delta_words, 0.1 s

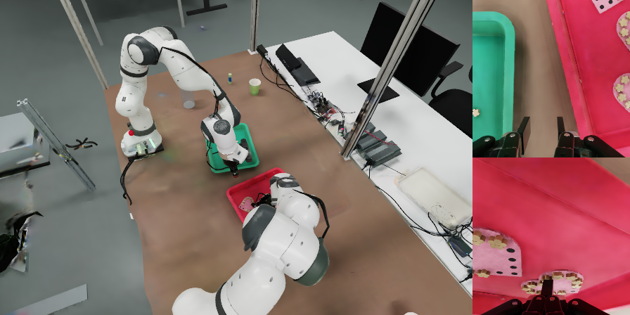R 86 1173 609, -61 70 36, -50 1 -87, 0. L -9 1115 760, 14 99 5, 25 1 -97, 33. Camera 1196, 0 79 61, 100 0 0

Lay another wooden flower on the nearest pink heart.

R down 5 near 1 tipaway 0 open 1 L left 22 up 1 away 80 tipnear 2 cw 1 tipleft 5 open 1
